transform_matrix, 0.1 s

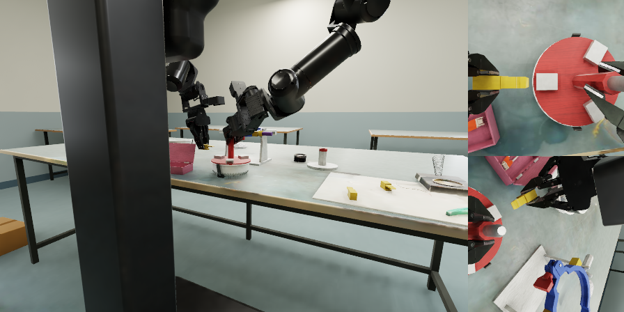R 246 -50 120, 51 65 -57, 79 -62 0, 21. L 259 83 91, -1 -21 -98, -100 8 -1, 16. Camera -479 -451 212, 87 47 -18, 47 -88 0
right matrix: 0.348 0.786 0.511 0.246 0.448 -0.619 0.645 -0.050 0.823 0.005 -0.568 0.120; gripper: 0.021
left matrix: -0.082 -0.997 -0.012 0.259 -0.974 0.082 -0.210 0.083 0.210 -0.005 -0.978 0.091; gripper: 0.016

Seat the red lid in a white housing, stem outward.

right matrix: 0.346 0.787 0.511 0.245 0.450 -0.617 0.646 -0.049 0.823 0.006 -0.567 0.119; gripper: 0.000
left matrix: -0.081 -0.997 -0.014 0.258 -0.974 0.082 -0.209 0.084 0.210 -0.003 -0.978 0.080; gripper: 0.000
